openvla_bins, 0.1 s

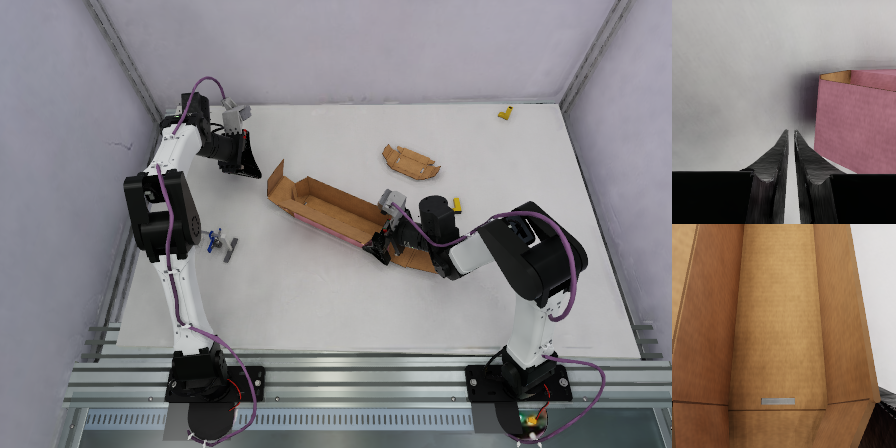R 89 23 1050, -81 -20 56, 48 -77 42, 78. L -195 -128 1093, 64 8 76, 76 6 -65, 3. Camera 946, -4 -50 -87

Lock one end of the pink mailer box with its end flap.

128 128 128 127 130 127 213 131 133 134 122 135 126 14
